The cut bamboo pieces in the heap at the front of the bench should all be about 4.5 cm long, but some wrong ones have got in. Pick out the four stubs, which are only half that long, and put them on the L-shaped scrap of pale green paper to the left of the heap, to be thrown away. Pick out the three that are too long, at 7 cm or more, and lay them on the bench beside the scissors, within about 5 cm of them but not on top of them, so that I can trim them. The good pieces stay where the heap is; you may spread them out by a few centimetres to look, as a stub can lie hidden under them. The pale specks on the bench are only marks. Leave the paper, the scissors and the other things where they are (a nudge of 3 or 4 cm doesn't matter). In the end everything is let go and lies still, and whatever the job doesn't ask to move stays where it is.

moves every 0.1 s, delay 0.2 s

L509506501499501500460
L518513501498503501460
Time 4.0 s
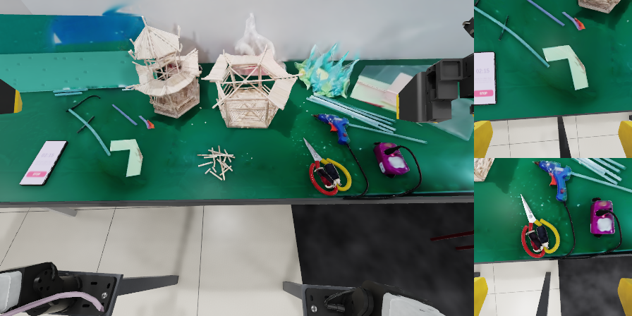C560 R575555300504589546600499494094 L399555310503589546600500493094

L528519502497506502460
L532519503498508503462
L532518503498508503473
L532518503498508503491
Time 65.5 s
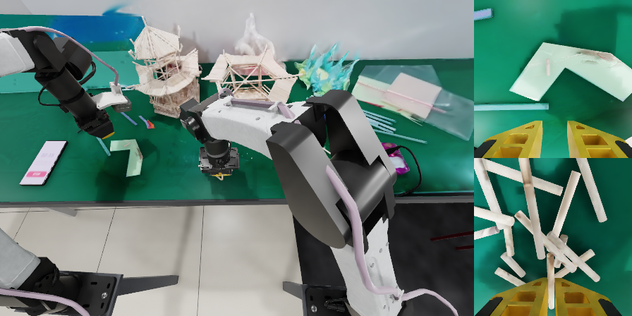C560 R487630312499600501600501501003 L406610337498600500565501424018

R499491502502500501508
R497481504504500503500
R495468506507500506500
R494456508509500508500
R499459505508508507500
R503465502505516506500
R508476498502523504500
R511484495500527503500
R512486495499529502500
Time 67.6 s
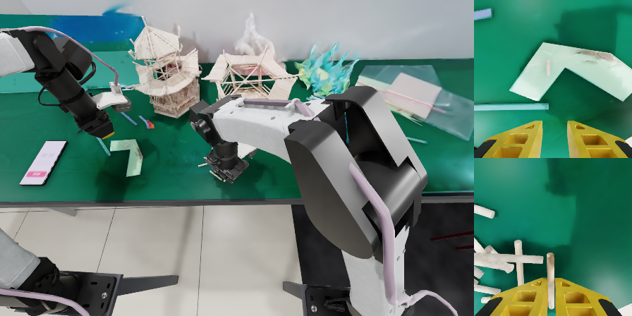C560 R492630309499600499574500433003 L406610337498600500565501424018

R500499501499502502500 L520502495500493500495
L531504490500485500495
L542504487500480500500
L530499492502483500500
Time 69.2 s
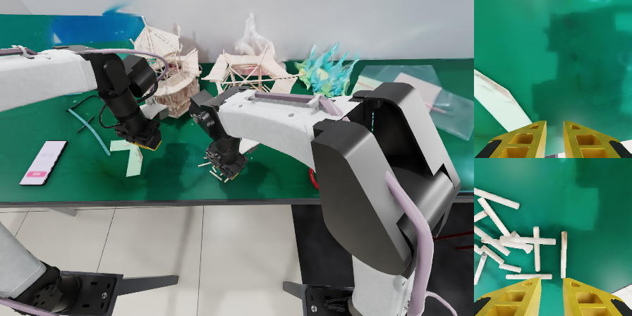C560 R491622311492600505571509431015 L438615327498600496596501471012

R526474499502498501500 L527498496503482499500
R531479496502496501500 L526500497502482499500
R540481493501496500500 L530501497502481499500
R528481496502496501500 L525501499502486499500
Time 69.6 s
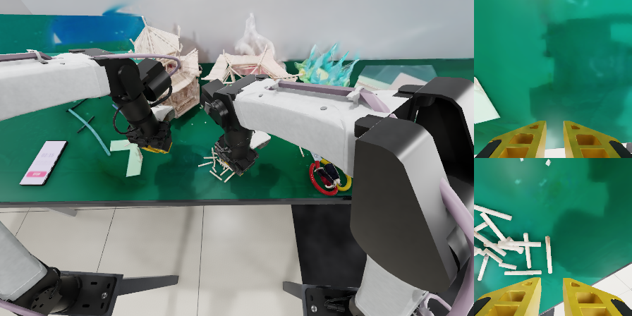C560 R499617311493600504569508428015 L446615324498600496599501488012

R528481496502495501500 L525501501502485499500
R531482494502495500500 L527501501502483499500
R540482493501496500500 L533502499502482499500
R529483496502496500500 L526502499502486499500
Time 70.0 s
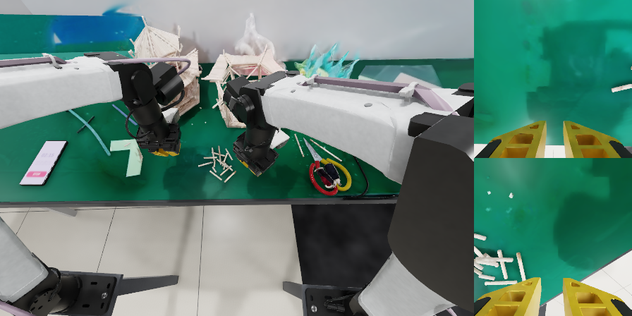C560 R510616309493600502569506428015 L453615322498600496600502502012

R528483496503495500500 L525502499502485499500
R532485494502494500500 L527502499502484499500
R541484492501495499500 L533502498502482499500
R529484496502495500500 L526502498501486499500
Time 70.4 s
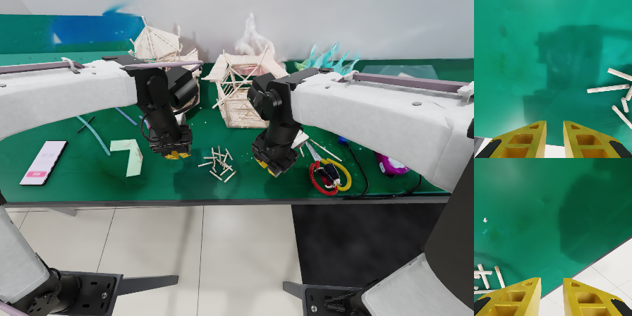C560 R521614307495600500569504427015 L460616320499600497599502516012

R528485495502494500500 L526502498501484499500
R531486494502494499500 L529502497501482499500
R535486493501495499500 L531503495501483499500
R528486495502495499500 L531507494501483500500
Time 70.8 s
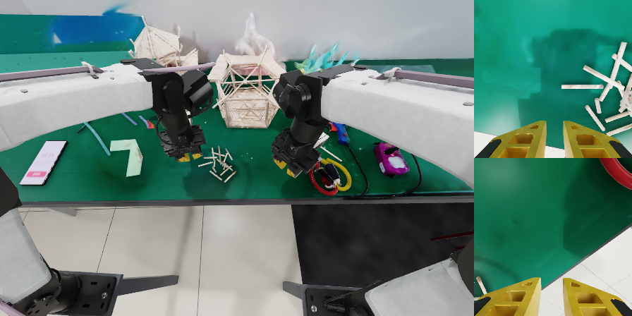C560 R532612306495600498569502427015 L468617319500600498595501530012

R520487496503494499500 L527509495500483500500
R515489496503494499500 L524510497500484500500
R513489497503495499500 L521509497501486500500
R510489497503496499500 L516505498501490499500
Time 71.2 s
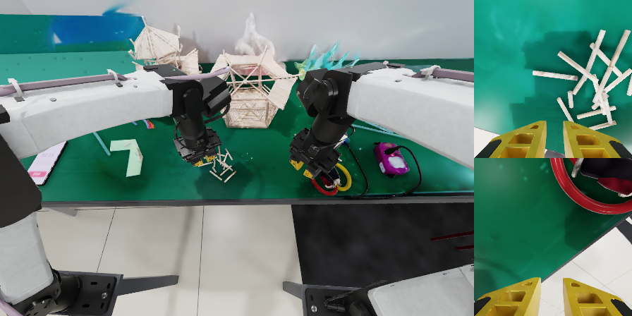C560 R541611304495600497569501427015 L477619317500600498590500544012

R506490497503496499500 L511506499501494500500
R504490498503496499500 L508507501501496500500
R503490498503496499500 L508510502
R503490498503497499500 L508511502
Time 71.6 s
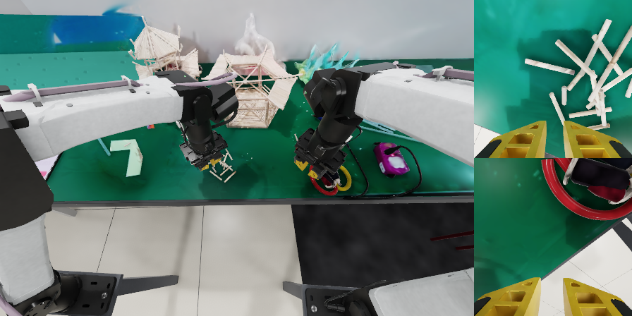C560 R543611304495600497570501428015 L479621315500600497585502553012

R503490498503497499500 L507512501
R503491500503498499500 L506513499501499500500
R503495500 L504511498
R502499500 L502511496
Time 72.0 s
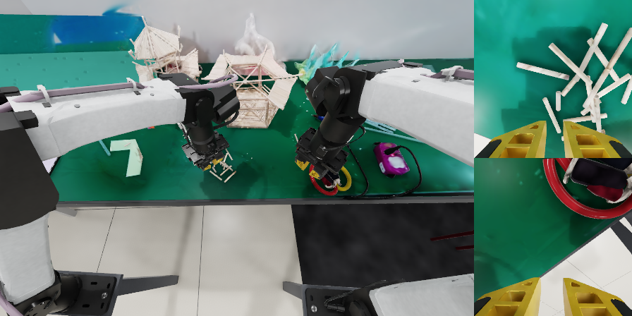C560 R543609304495600499571503430015 L481622317501600499584500554012

L501510495
L501510495
L501509495
L501509495
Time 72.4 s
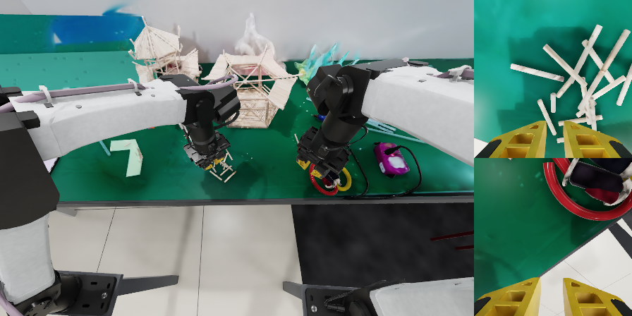C560 R544608304496600500572502430015 L481623317502600499584499555012

L501508496
L500505498
L499502500
hold
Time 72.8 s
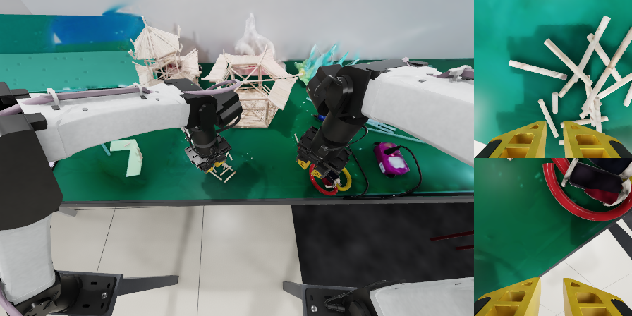C560 R544608304496600500572502430015 L482625316501600498584500555012

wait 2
L500506499
L502513497
L501515496
L500515497
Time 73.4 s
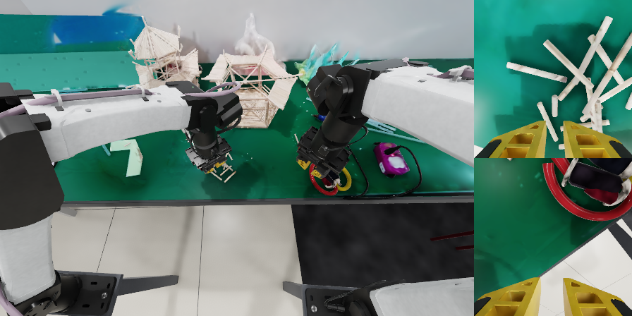C560 R544608304496600500572502430015 L482626316501600499584500555012

L499512499
L499509499
L499507499
L499508499
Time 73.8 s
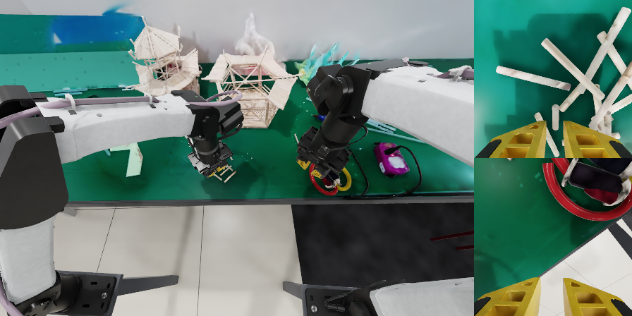C560 R544608304496600500572502430015 L482630315501600499584500555012

L499508499
L499508499
L499508499
L499508499
L499508499
L499508499
L499508499
L499508499
L499508499
L499508499
L499508499499500501495
L499508499499500501495
L499508499499500500495
L499508498
L499507498
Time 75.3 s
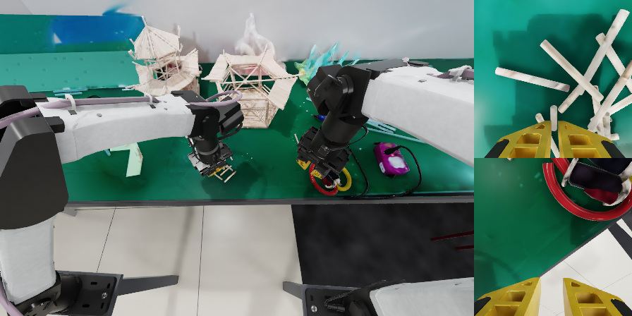C560 R544608304496600500572502430015 L482630315501600500584500555003

L499507498
L499507498
L501498500501500499500
L502489502502500497500
L504477504505500495500
L506466505507500493500
L506467505506500493500
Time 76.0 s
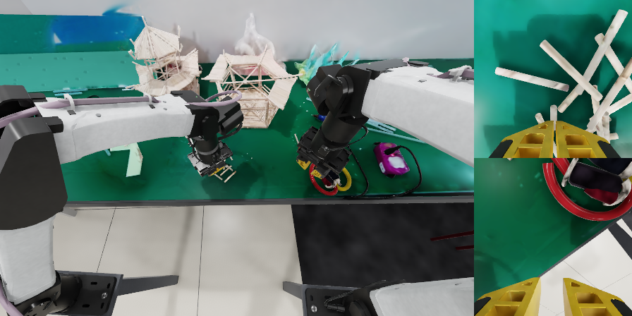C560 R544608304496600500572502430015 L482630315501600500584499555000

L506468505506500494500
L505473504505500495500
L505477504504500496500
L504477504504500496500
